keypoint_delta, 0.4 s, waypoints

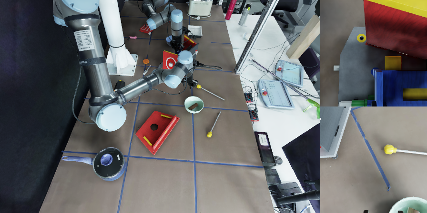R 193 864 771, 19 95 23, 86 -5 -51, 44. L 144 877 1136, 10 99 5, 76 -4 -65, 9. Camera 1024, 1 82 57, 100 -1 0

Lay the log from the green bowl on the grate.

R580562450470508459432515428 L500499500494500505507499493
